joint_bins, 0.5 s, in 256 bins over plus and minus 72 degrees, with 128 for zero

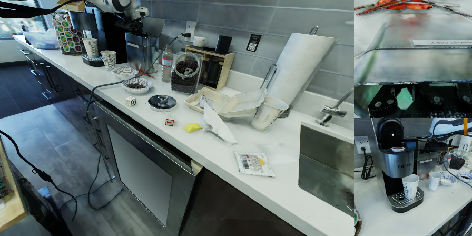R joints 11 58 -3 -45 0 125 12, 873 148 148, 37 3 -93, 3 100 4, 60. Camera 207 -676 326, 66 47 -58, 63 -77 10

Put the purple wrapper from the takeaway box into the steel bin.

128 127 128 127 128 128 128 175
